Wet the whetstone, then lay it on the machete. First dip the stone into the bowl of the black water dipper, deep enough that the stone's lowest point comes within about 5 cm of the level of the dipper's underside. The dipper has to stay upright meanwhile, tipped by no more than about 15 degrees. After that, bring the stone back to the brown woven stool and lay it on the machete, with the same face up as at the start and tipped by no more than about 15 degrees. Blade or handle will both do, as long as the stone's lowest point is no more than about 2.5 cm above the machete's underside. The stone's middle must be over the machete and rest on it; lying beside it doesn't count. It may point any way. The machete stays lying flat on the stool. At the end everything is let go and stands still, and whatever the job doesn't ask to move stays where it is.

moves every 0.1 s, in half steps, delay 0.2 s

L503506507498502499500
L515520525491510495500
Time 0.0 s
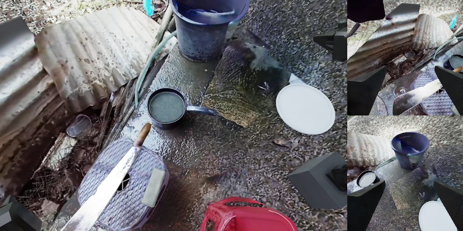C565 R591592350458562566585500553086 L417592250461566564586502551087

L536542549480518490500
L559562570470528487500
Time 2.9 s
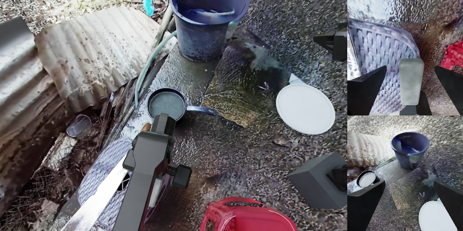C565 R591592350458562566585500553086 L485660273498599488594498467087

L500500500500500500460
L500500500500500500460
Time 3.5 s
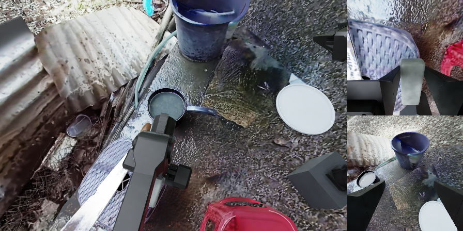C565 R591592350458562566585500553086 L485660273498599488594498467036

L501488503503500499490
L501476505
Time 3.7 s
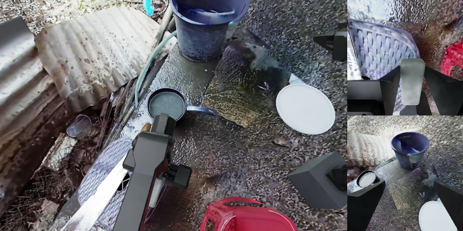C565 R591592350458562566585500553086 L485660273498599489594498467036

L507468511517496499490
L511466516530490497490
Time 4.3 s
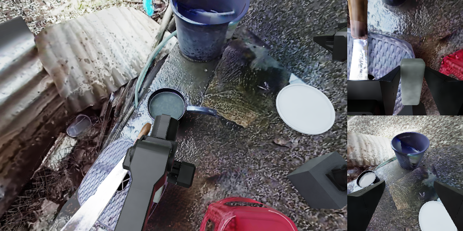C565 R591592350458562566585500553086 L488652277499599510596503473036

L523458539535490495490
L525456540534490497490
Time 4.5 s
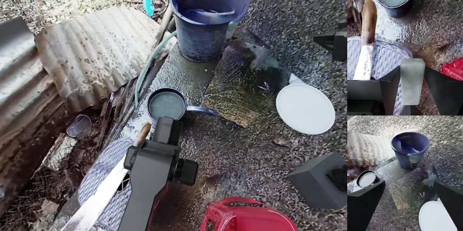C565 R591592350458562566585500553086 L490649280500598519597505476036

L529454545533490496490
L531450549533490496490
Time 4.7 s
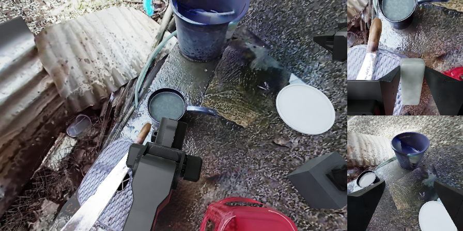C565 R591592350458562566585500553086 L492645285500595531598506480036

L529454545525494496490
L524462538515496498490
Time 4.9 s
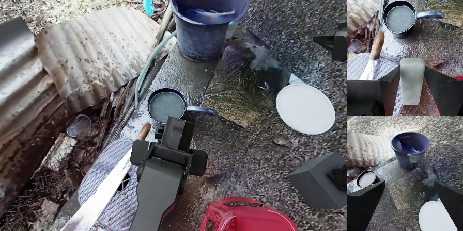C565 R591592350458562566585500553086 L495641289500591541598508484036

L513480522505498499490
L505492508
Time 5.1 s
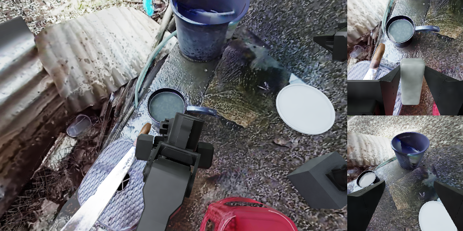C565 R591592350458562566585500553086 L498637294500587549599508487036

hold
hold
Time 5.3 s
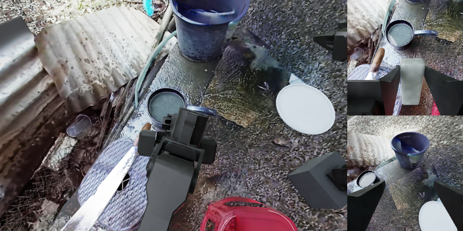C565 R591592350458562566585500553086 L499635296500587549599508487036

hold
L501502514504500500490
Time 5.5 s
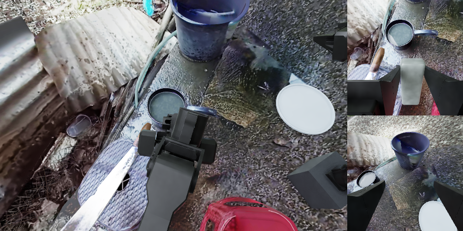C565 R591592350458562566585500553086 L499635296500587549599508487036

L501512554511498497490
L497526603522492494490
L489540640529490494490
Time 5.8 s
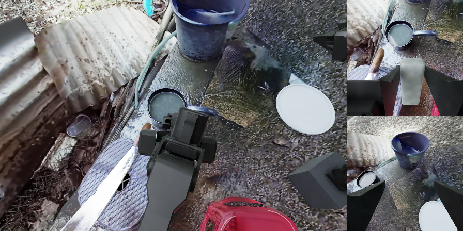C565 R591592350458562566585500553086 L499636298500586551599508488036

L481552656535488493490
L471560658536488491490
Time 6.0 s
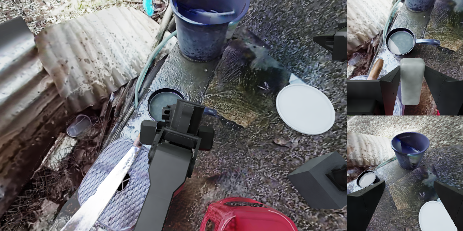C565 R591592350458562566585500553086 L499640310500582558599507491036

L463562644536488494490
L460558618533488496490
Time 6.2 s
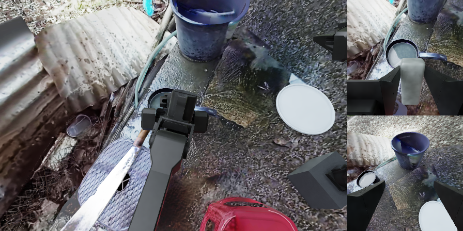C565 R591592350458562566585500553086 L496646325499574567600505496036

L465548586525490496490
L477528551516494496490
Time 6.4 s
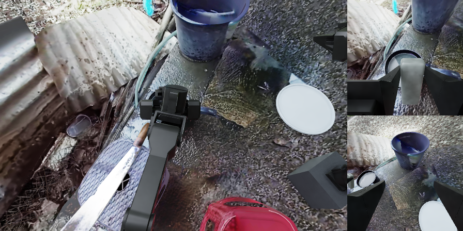C565 R591592350458562566585500553086 L492654339497566575600503501036

L489508522508498498490
L499496506
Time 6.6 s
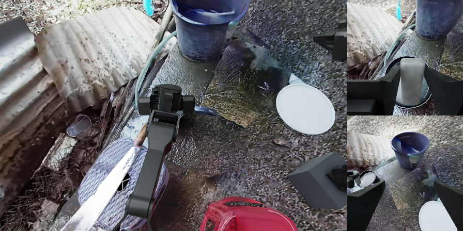C565 R591592350458562566585500553086 L489659347495561579600502504036

L502492501
L500496500
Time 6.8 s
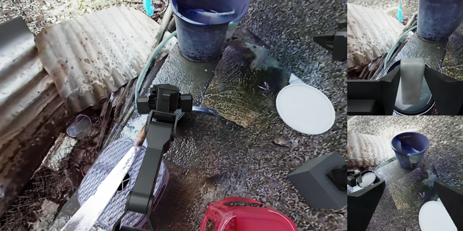C565 R591592350458562566585500553086 L488660348495559581600502505036

L500496500
hold
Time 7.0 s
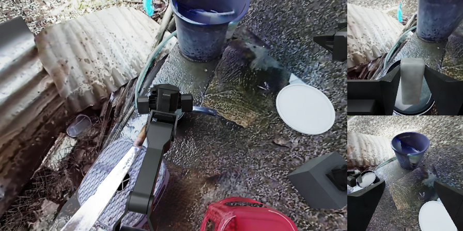C565 R591592350458562566585500553086 L488660348495559581600502505036

hold
hold
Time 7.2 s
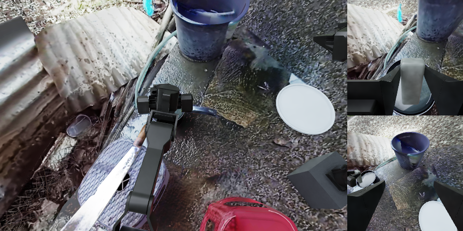C565 R591592350458562566585500553086 L488660348495559581600501505036

L500532507
L501604517
L502668520499504502490
L499654509
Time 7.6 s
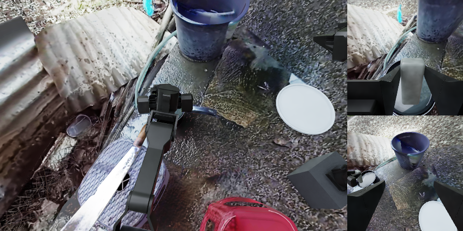C565 R591592350458562566585500553086 L488663349496558582600501505036

L499576502
L503510502
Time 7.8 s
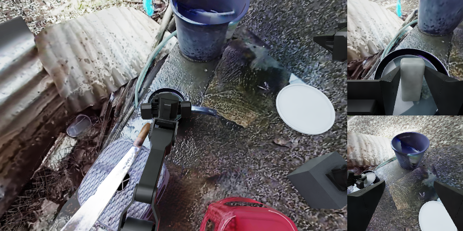C565 R591592350458562566585500553086 L488681350496559581600502504036

L502488504
L500496500
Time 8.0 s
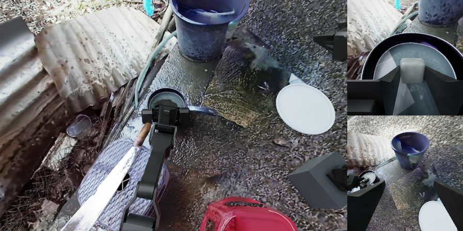C565 R591592350458562566585500553086 L488687350497559581600502503036

hold
hold
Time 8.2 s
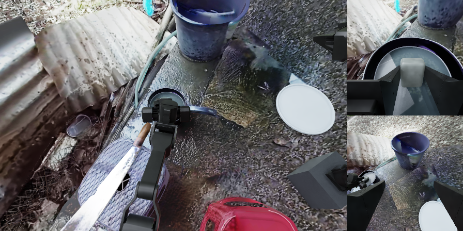C565 R591592350458562566585500553086 L488686350497559581600502503036

hold
hold
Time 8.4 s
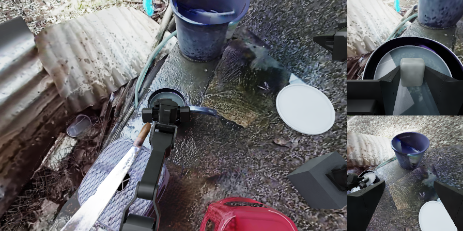C565 R591592350458562566585500553086 L488686350497559581600502503036

L500484500
L499466502
L498428496
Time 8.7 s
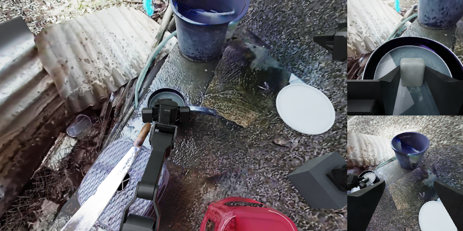C565 R591592350458562566585500553086 L488686350497559581600502503036

L500398493499500497490
L498382487
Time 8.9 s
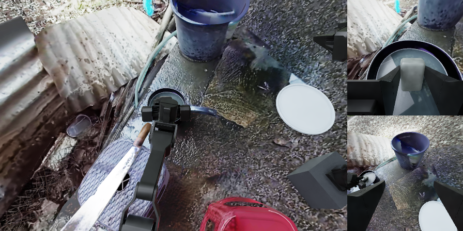C565 R591592350458562566585500553086 L488682350497559581600502503036

L496380484
L493386477
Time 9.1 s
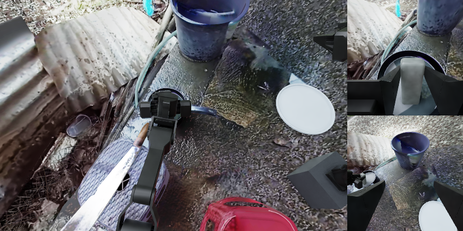C565 R591592350458562566585500553086 L488671350497559581600502503036

L489390475
L482398459492502505490
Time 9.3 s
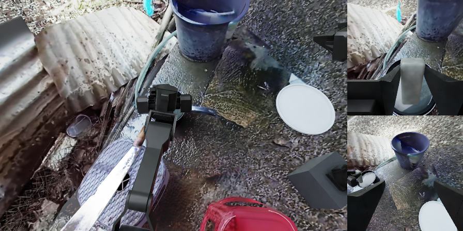C565 R591592350458562566585500553086 L487656348497559581600501503036

L478408443485504510490
L474416426481506512490
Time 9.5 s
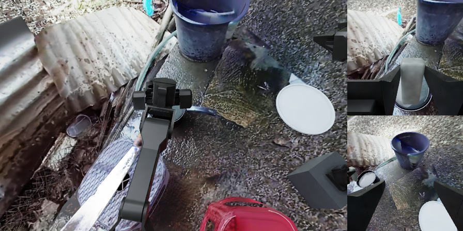C565 R591592350458562566585500553086 L486647346497559580600501503036

L472422423480506514490
L467428418480506514490
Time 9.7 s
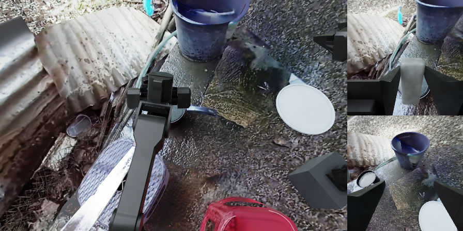C565 R591592350458562566585500553086 L484638340496564577600505501036

L467434415479506511490
L474448431486504508490
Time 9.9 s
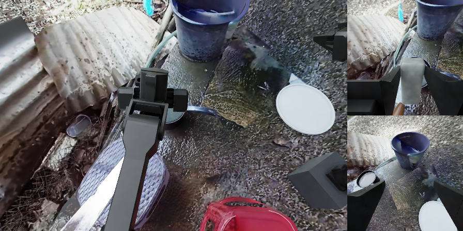C565 R591592350458562566585500553086 L481630332495569573600509499036

L478462447492504505490
L489484475
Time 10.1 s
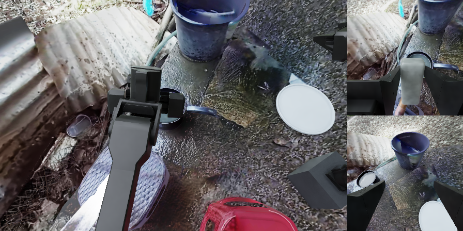C565 R591592350458562566585500553086 L477621322493573568599513496036

L498500492
L500504500
